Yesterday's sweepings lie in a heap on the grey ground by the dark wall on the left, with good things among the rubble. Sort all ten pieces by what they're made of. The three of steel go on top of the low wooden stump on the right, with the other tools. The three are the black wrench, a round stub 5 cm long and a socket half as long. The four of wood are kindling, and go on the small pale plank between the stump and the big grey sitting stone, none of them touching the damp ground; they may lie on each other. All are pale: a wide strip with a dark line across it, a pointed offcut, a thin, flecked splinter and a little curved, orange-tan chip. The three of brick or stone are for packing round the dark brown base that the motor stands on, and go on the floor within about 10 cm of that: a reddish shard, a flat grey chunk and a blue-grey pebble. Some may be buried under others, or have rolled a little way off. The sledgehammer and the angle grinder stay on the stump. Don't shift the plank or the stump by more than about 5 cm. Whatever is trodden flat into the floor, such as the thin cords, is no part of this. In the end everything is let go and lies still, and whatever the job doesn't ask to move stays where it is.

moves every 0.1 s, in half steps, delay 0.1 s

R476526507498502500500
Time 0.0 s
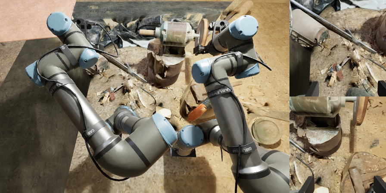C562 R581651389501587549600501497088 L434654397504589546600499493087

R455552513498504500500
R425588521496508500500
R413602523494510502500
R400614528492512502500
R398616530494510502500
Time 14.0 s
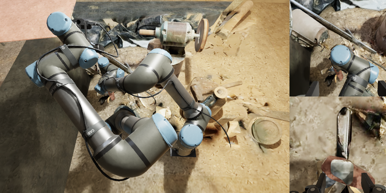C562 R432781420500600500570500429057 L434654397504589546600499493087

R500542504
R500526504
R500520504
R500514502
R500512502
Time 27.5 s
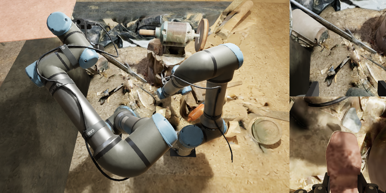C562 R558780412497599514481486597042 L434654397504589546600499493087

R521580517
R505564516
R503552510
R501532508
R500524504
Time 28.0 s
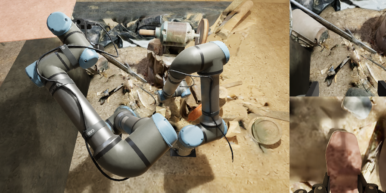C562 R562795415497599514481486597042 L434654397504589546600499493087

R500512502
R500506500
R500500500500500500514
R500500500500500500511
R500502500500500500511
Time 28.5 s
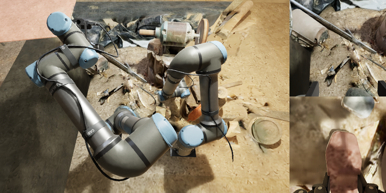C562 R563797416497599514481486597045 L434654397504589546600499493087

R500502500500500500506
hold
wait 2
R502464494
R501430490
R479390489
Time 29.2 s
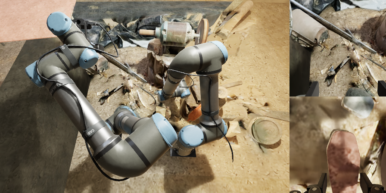C562 R563794415497599514481486597053 L434654397504589546600499493087

R453380491500502500500
R414406499498532502500
R390446505498560504500
R373478512498580504492
R373480514498578504492
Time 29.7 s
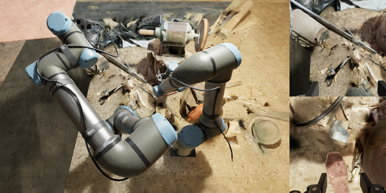C562 R547775415499599513505487599053 L434654397504589546600499493087

R373482516496580504489
R373482516496580506500
R373484514498580504493
R373486512498578504500
R373488512498578504492
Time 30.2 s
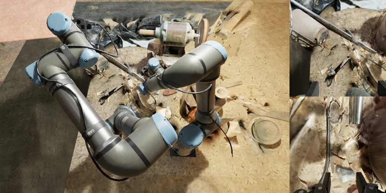C562 R517770418503599510564490576040 L434654397504589546600499493087

R373490512496580506500
R371494512496580506492
R371496512496580504500
R371502512498578504492
R370504510498578504500
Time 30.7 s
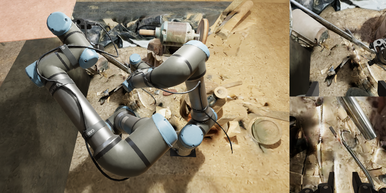C562 R487769422504600506597495522030 L434654397504589546600499493087

R372510510496578506495
R372510510496580506500
R372516510496580504500
R370518510496580504500
R372522510496578504500
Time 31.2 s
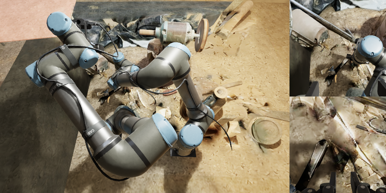C562 R457771424502600502591499459025 L434654397504589546600499493087

R374522510498578504500
R382522507498550502500
R390520507500522502500
R410518506
R424516505
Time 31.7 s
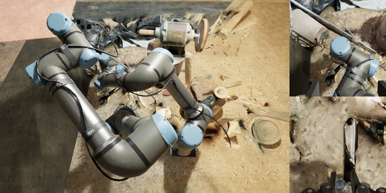C562 R430775427500600500568500426025 L434654397504589546600499493087

R460510503
R484504499
hold
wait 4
R498526500
R498554502
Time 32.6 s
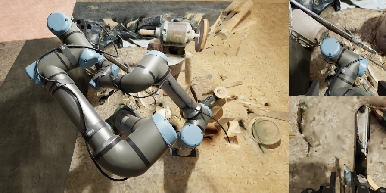C562 R423777427500600500567500426025 L434654397504589546600499493087

R498574502
R498570504498498500500
R498554504
R498542502
R500528502
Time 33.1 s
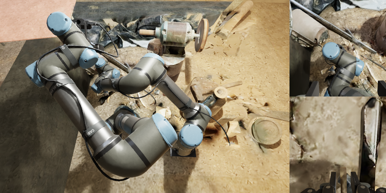C562 R422790428500600500568500427025 L434654397504589546600499493087

R500522500
R500516500
R500516500
R500512500500500498475
R500506502500500498475
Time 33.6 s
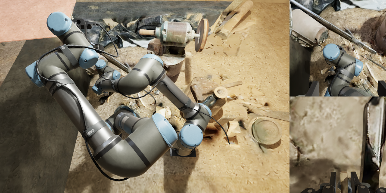C562 R422794428500600500568500427024 L434654397504589546600499493087

R500502502500500500476
R500504500500500500492
R500504500500500500492
R502504500500500500492
R502488500
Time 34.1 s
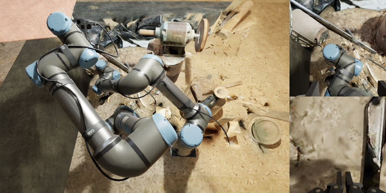C562 R422794428500600500568500427008 L434654397504589546600499493087

R502472500
R502444500
R500428500
R518412499
R534406500
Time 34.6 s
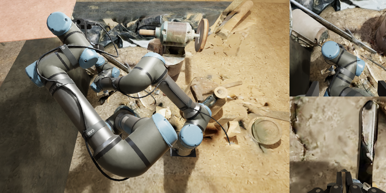C562 R423784428500600500568500427008 L434654397504589546600499493087

R558420498
R570440500
R574464497
R568474500
R540488499
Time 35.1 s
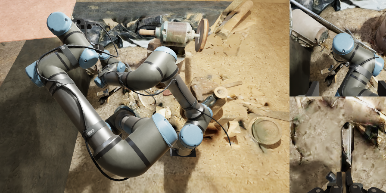C562 R436769427500600500568500427008 L434654397504589546600499493087

R516494501
hold
hold
R529498484500496500492
R562496468500492500492
R603492447500480500492
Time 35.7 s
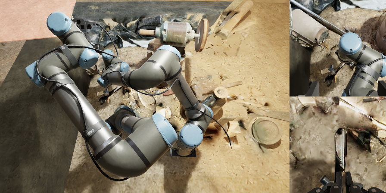C562 R443768425500600500569500428008 L434654397504589546600499493087

R622490438500474500492
R638492429500468500492
R640494429500468500492
R642498429500466500492
R642500429500466500492
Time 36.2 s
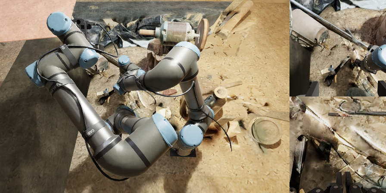C562 R472767410500600500583500445008 L434654397504589546600499493087

R644506431500466500492
R642508431500466500492
R644514433500466500492
R644518433500468500492
R642524435500468500492
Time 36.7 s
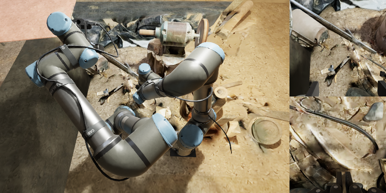C562 R505768394500600500595500470008 L434654397504589546600499493087

R638526437500468500492
R615550449500478500492
R592572458500490500492
R553586475
R531584486
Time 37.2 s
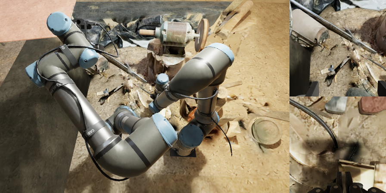C562 R531779382500600500599500487008 L434654397504589546600499493087

R510572495
R508560496
R502538498
R502526500
R500512500
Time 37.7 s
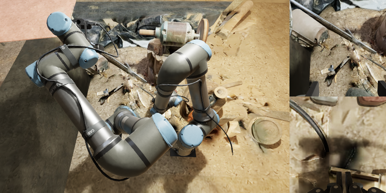C562 R534793381500600500599500487008 L434654397504589546600499493087

R502506500
R500500500500500500514
R500502500500500500511
R500502500500500500511
hold
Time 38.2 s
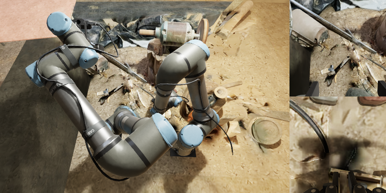C562 R534794381500600500599500487019 L434654397504589546600499493087

hold
hold
R502464500
R502428500
R479388513502504502500
R458380527502508502500
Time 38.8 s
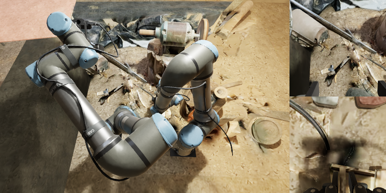C562 R534786381500600500599500487019 L434654397504589546600499493087

R411408556504528504500
R384446573504542506500
R363478583506554508507
R365482583506552508507
R360488575506552506509
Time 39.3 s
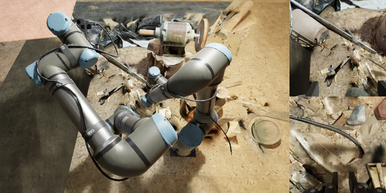C562 R511770396496600504592505460023 L434654397504589546600499493087

R358490571506552506500
R351496553506552506506
R349502546506554508500
R343508526504552508507
R343512516506552508500
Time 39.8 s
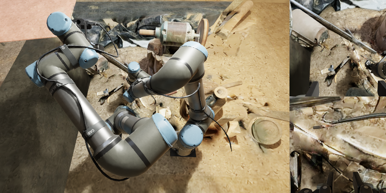C562 R476768409494599511566512426032 L434654397504589546600499493087

R342516498506552506500
R341520490506554506500
R349522483504552506500
R355522481506548506500
R375520482504532504500
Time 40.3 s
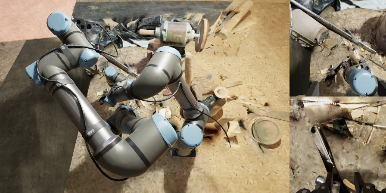C562 R440772409495598518530519406036 L434654397504589546600499493087

R387518483502516502500
R413516487
R425514487
R459508493
R484504497
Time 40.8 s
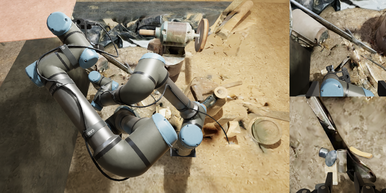C562 R417775406496598520519521404036 L434654397504589546600499493087

hold
hold
R498532506
R495562512
R493578514
R493572514
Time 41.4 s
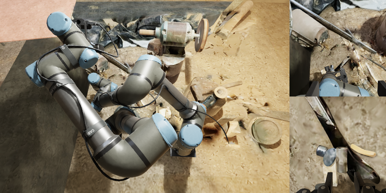C562 R416783407496598520519521404036 L434654397504589546600499493087

R495558512
R497546510
R498528506
R500520504
R500514504
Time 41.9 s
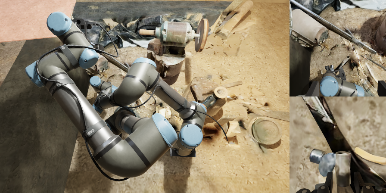C562 R415794409496598520519521404036 L434654397504589546600499493087

R500514502
R498508502500500500464
R500504500500500500464
R500500500500500500466
R502502500500500500478
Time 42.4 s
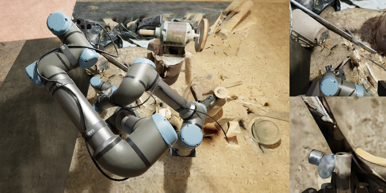C562 R415795409496598520519521404022 L434654397504589546600499493087

R502502500500500500478
R502500500500500500478
R502484500
R502470500
R500440500
R500422500
R516404499
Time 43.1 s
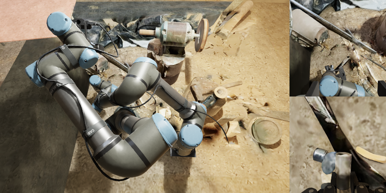C562 R415789409496598520519521404022 L434654397504589546600499493087

R532400500
R558416498
R570436500
R574462497
R568470500
